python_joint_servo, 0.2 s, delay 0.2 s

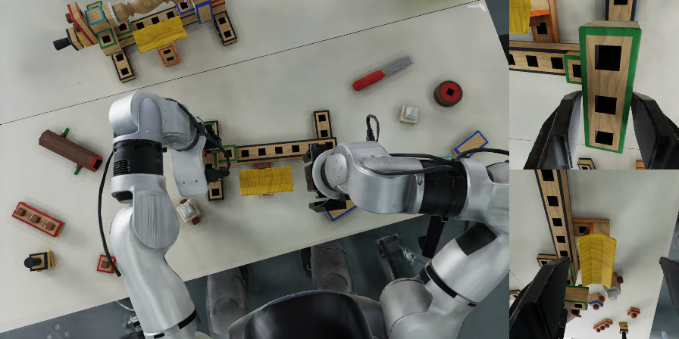R joints -130 -65 91 -28 -91 -70 -31, 219 -75 167, 7 20 -98, -99 10 -5, 64. L joints -109 29 -117 68 14 -88 -23, 318 79 104, -3 -21 -98, 13 97 -21, 35. Camera 146 32 834, 16 -4 -99, -22 -98 0
right.servo_j([-2.265, -1.138, 1.582, -0.481, -1.597, -1.219, -0.548])
right.gripper.move(0.064)
left.servo_j([-1.909, 0.514, -2.043, 1.186, 0.247, -1.529, -0.403])
left.gripper.move(0.035)

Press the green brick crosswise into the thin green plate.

right.gripper.move(0.063)
left.servo_j([-1.915, 0.552, -2.065, 1.089, 0.208, -1.458, -0.420])
left.gripper.move(0.000)
